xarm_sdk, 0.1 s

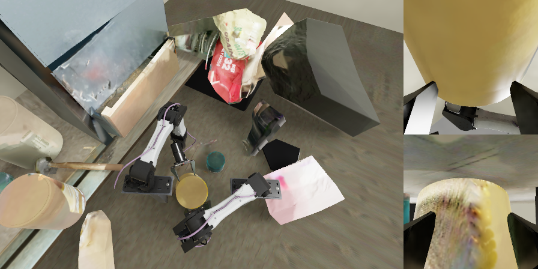R -30 43 54, 53 27 -80, -43 90 2, 86. L 98 88 183, -83 -36 -43, 39 -92 1, 84. Camera -189 -18 1234, 46 3 -89, 4 -100 -1
right.set_servo_cartesian([-29.6, 43.2, 54.1, 178.4, 36.7, -155.4])
right.set_gripper_position(840)
left.set_servo_cartesian([98.0, 87.6, 183.1, 179.0, 64.3, 22.3])
left.set_gripper_position(825)

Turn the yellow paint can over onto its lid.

right.set_servo_cartesian([-12.0, 45.4, 43.3, 179.4, 36.0, -154.6])
right.set_gripper_position(850)
left.set_servo_cartesian([99.2, 96.5, 175.6, 182.6, 64.0, 24.4])
left.set_gripper_position(829)
